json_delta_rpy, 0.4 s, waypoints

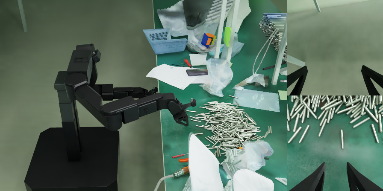R 696 -382 78, 52 3 -85, 6 -100 0, 38. L 601 283 -261, 82 11 -56, 2 -99 -16, 99. Base. Camera 432 -1785 1212, 2 82 -56, 100 -3 0

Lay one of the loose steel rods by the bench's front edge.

{"right": {"position": {"x": 48.9, "y": -17.8, "z": -45.9}, "rotation": {"roll": -0.1, "pitch": 0.5, "yaw": 3.3}, "grip": 0.34}}
